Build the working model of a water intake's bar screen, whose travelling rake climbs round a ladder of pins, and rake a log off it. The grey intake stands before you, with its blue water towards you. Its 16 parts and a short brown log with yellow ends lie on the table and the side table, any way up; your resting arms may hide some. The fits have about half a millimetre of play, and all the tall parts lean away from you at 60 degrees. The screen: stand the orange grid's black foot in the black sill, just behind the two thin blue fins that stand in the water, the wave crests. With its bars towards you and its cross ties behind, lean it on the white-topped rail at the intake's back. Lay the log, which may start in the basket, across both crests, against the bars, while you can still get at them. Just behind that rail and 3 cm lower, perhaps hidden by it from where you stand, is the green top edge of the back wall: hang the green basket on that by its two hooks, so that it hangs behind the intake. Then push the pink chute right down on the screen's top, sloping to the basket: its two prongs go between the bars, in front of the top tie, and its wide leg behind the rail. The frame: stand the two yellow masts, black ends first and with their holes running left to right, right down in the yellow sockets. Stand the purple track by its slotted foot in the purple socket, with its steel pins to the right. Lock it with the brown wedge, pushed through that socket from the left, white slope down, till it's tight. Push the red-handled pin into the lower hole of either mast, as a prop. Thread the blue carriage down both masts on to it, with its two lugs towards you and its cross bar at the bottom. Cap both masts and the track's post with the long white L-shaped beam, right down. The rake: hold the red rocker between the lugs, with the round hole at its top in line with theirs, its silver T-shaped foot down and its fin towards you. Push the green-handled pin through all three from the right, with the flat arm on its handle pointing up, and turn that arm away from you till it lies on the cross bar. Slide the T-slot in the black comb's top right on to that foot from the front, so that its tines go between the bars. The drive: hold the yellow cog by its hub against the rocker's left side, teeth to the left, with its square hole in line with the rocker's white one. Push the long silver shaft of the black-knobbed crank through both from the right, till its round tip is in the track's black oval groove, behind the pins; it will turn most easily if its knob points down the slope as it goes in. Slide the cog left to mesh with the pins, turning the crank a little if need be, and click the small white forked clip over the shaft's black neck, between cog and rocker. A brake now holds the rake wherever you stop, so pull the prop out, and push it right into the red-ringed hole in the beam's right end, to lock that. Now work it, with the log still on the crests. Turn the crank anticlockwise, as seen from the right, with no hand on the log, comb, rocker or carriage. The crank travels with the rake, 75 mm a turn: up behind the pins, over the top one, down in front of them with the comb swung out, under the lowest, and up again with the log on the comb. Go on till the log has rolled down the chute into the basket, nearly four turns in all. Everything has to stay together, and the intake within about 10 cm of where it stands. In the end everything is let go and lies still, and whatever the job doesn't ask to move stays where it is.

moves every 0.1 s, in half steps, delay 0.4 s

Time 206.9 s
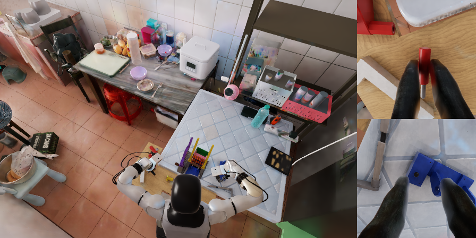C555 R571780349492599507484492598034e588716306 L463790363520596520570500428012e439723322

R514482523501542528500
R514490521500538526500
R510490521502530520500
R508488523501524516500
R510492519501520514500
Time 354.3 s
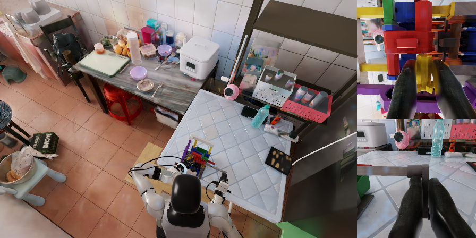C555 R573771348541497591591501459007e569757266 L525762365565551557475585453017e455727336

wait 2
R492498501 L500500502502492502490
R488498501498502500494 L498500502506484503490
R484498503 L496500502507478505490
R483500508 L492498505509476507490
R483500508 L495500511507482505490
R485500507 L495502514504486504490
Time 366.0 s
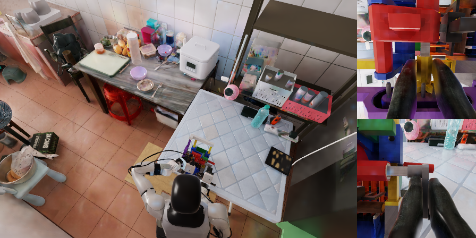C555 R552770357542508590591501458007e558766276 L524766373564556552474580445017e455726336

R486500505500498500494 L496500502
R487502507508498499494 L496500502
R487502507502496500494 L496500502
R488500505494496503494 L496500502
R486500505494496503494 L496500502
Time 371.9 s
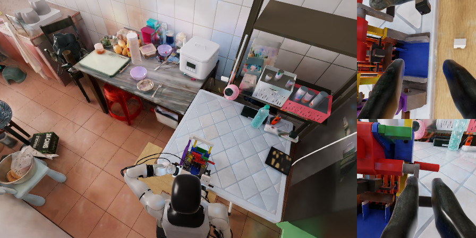C555 R549767353537510592593496463014e559765274 L519772345568574498462532413045e447724330

R518482502497486484500 L498548476474508502500
R518482504496484482500 L497524490488504501500
R521480506496480478500 L500506498
R523484506496476474500
R523486508496476474500
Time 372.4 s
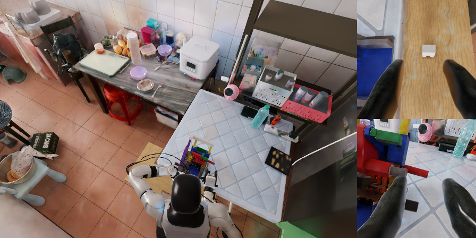C555 R553764352525509596596487476038e569759270 L519786336565570470455504411045e451732332

R523488510495474472500
R521484512497474472500
R521486512497474472500
R525488514497476472500
R526486516497476472500
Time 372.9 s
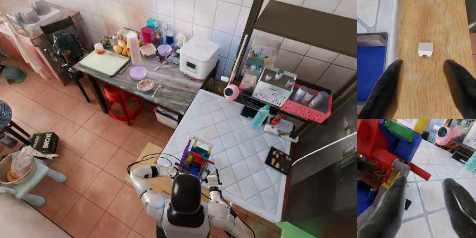C555 R553764353503515599595469502038e579750271 L519788335565569468455501411045e452734333

R526484516499474472500
R524482518499474472500
R524482518499474472500
R524482520501474472500
R524484522501472472500
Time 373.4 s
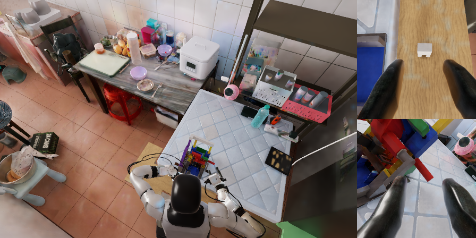C555 R554765353481525595582451529038e587738273 L519788335564569467454501411045e452734333

R522486522501472472500
R520488524501474472500
R518486522506482479500
R518490522506484479500
R518494520502480478500
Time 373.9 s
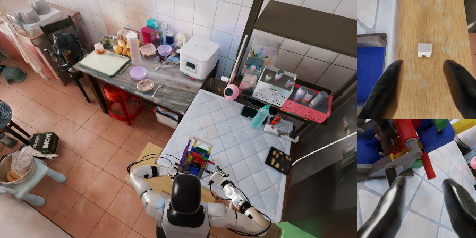C555 R556767354464539585561441553038e591729277 L519788335564569467454501411045e452734333

R518492520504482478500
R518488516507492487500
R515484515509500493500
R514478519512504497500
R514478519512504497500
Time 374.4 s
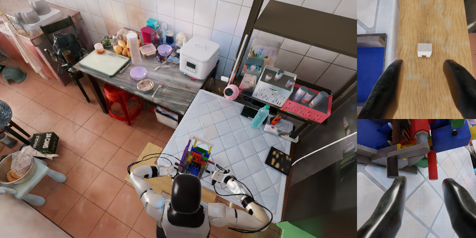C555 R557769355455549574539437566038e591726282 L519788335564569467454501411045e452734333

R514478519512504497500
R514478519512504497500
R512478517512504497500
R507486511508502499500
R503492506
R502496504
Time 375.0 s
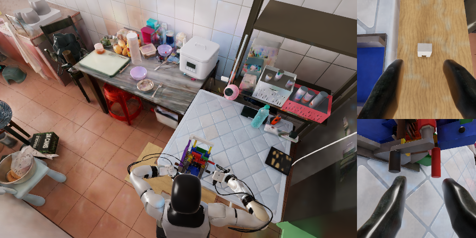C555 R558769356454552572535436568038e592725283 L519788335564569467454501411045e452734333

hold
hold
hold
hold
L509510493500500500487
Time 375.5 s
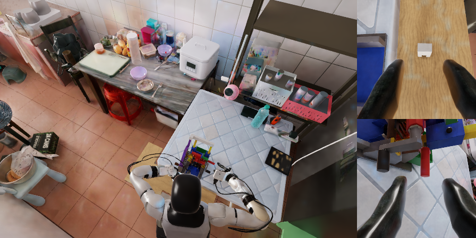C555 R559767357456549575535433565038e592725283 L519788335564569467454501411045e452734333

L519518486500502500487
L521524488500502502492
L515526493
L512524495
L510522495
L508516497
L504512498
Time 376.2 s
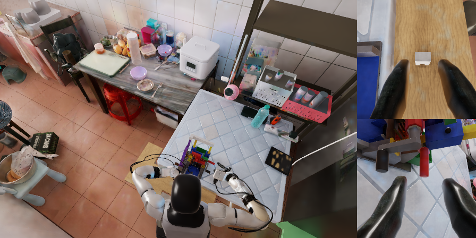C555 R559767357456549575535433565038e592725283 L523790332564569465452500412032e455736334

L502508498
L500506498
L498504500498498500468
L498504500498498500468
L498502498498498500481
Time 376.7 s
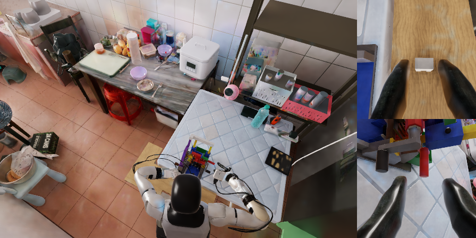C555 R559767358456549575536433565038e592725283 L525793332563569466452500412032e457738334

L498504500500498500481
L498504498500498500481
L498494498
L498486498
L498466498
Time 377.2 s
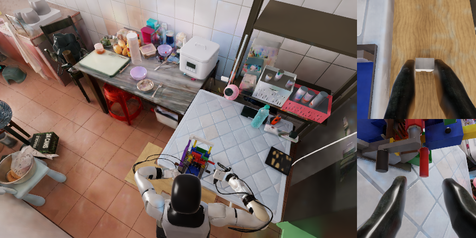C555 R559767358456549575536433565038e592725283 L525793332564569466452500412019e457739334

L502448502
L504458500
L504478496
L504490498
L504492500
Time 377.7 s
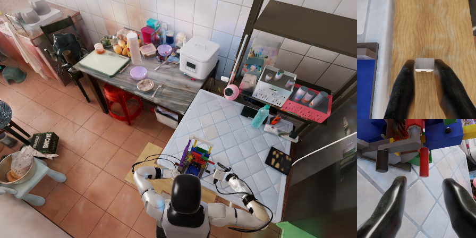C555 R559767358456549575536433565038e592725283 L524791332563570467454501411020e456737334

L504492500
L504492500
L502494502
hold
hold
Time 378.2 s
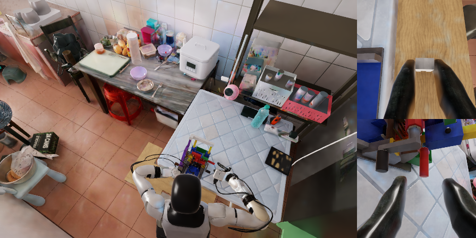C555 R559767358456549575536433565038e592725283 L524787332563570467453500411020e455735334

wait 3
R491508513500500500489 L499482510510500497490
R484516526500500500489 L496464518519500492490
R485526528498502500494 L494444527531500485490
R490534521494504499500 L497436532539502482490
R494530517 L502438538542502478490
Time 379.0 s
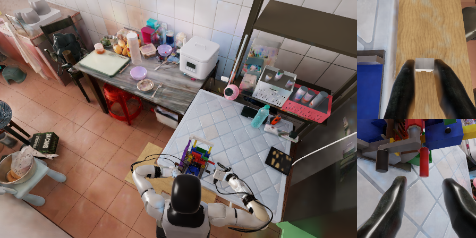C555 R559767357456549575536433565038e592725283 L524786332564569467453501412020e455735335

R493524515 L504446542542502478490
R499516506498500498479 L504452548542502478490
R500510502498500498479 L505452552542502478490
R502506498500500498490 L505452554542500478490
R500504498500500498495 L503454558544498478490
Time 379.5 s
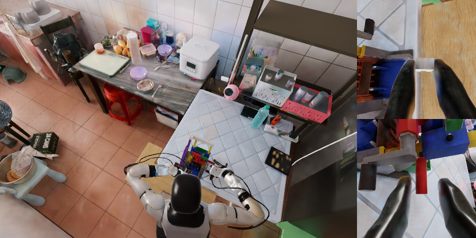C555 R555770364455547576538433564029e591733288 L523774340572567484456527414020e449728332

R500504498500500498495 L503460558544498478490
R500504498500500498495 L501468554540498478490
L500480538529498485490
L501492534525498488490
L503502532525498488490
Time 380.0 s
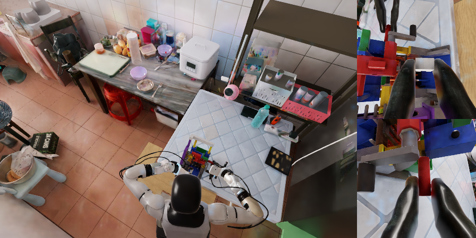C555 R555771365455547576537433564014e590735289 L524763351583556504463559428020e446726329

L503506532523498490490
L504506526517500492490
L504506522512500495490e506522503
L504508520510498495490e506522503
L504506520510498495490
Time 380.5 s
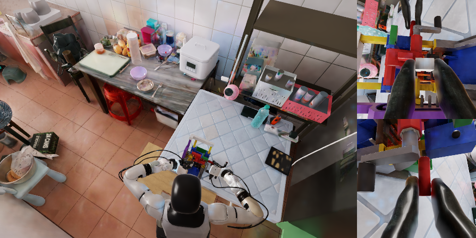C555 R555771365456547576537432563013e590735289 L524760359588544516472577442020e446728329

L506504520510498497490
L504508518508498497490
L501506512
L501504506
hold
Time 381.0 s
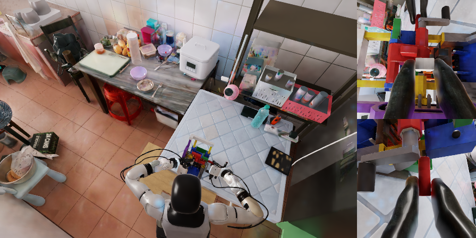C555 R555771365456547576537432563013e590735289 L525761363590540519475582448020e447731329

hold
hold
L502504504502500498490
L503506508
L503504508
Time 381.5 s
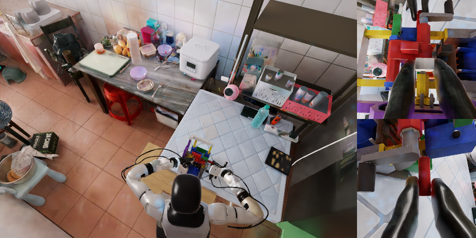C555 R555771365456547576537432563013e590735289 L525762364590538521476583451020e448732330

L503504508
L503504508
L503504508
L501504506
L503504506
L503506506
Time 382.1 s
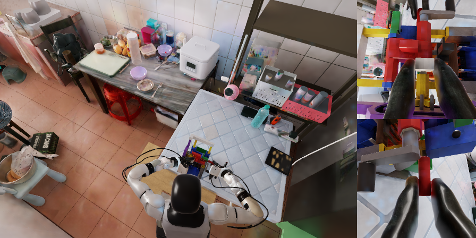C555 R555771365456547576537432563013e590735289 L526763365590538521476584451020e449733331

L501506508
L500504504
hold
hold
hold
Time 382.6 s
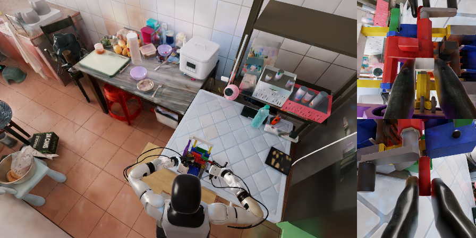C555 R555771365456547576537432563013e590735289 L527764367590537521477584451020e450734331

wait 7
R498498500 L499504506
R496498498500498502490 L497506510
R494496499 L497508512500498502490
R492496499 L495508513
R490496499500496504490 L496510516500494504490
R488494499500496504490 L496512518500494504490
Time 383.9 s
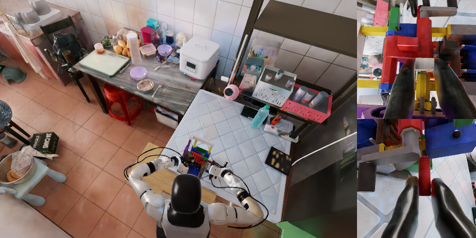C555 R555771365456547576537432563013e590735289 L527764367591537520476584452020e450734332

R488494499500496504490 L496512518500492504490
R490494499 L496512518500492504490
R492496499 L497508514500492504490
R496498500500498502490 L499506512500494502490
R498500500 L501504508
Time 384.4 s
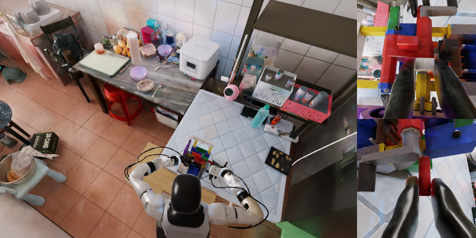C555 R555771365456547576537432563013e590734289 L527764367591536519476584452020e451735332

R502500502500500500490 L503502506500498502490
L503502506
L501504506
L501504508
L501504508
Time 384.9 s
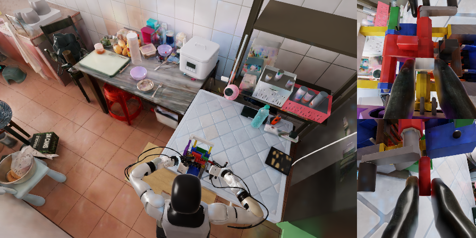C555 R555771365456547576537432564013e590734289 L527764367591536519477584452020e451735332

L501504508
L501504508
L501504506
L501504506
L501502508
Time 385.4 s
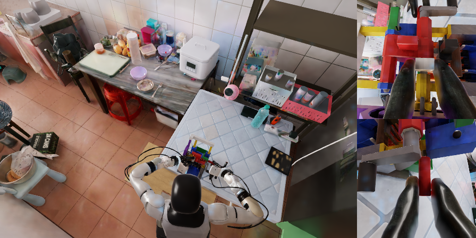C555 R555771365455547576536432564013e590734289 L527764367591536519477584452020e451735332

L503502506
L503504506
L501504506
L501504508
R498500500 L499504508500494502490
R496498498 L495504509502492504490
R492496499500498502490 L493508511508490503490
R490496497502496504490 L489512515512490501490
R488494497502496504490 L490512519499490508490
R486492497502494504490 L488512523483490516490
R484494496502494504490 L486516523495490511490
R484492498502494504490 L486520521516488499490
R484492498502494504490 L486518523505488506490
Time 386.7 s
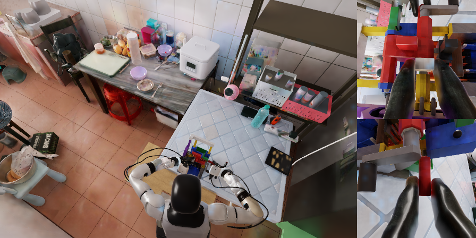C555 R555771365456548576537432564013e590735289 L527764367591535522478586455020e451735332

R484492498502494504490 L488514525482488518490
R486492497502494504490 L488514523487490513490
R486494497502496504490 L490516521508490501490
R488494497 L492516519510490499490
R492496499 L494512519502492504490
